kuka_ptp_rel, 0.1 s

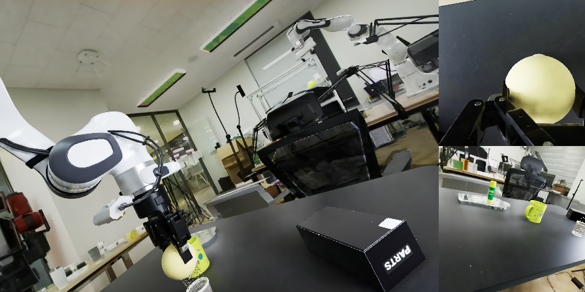R joints 2 2 -11 -148 2 152 -1, 442 -68 150, 0 0 -100, 15 99 0, 64. Camera 175 -500 309, 80 60 4, 55 -70 -45

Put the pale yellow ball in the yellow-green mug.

PTP_REL {A1 0.57, A2 -0.66, A3 0.59, A4 0.92, A5 -0.15, A6 -1.65, A7 0.82}
GRIP(23.3)
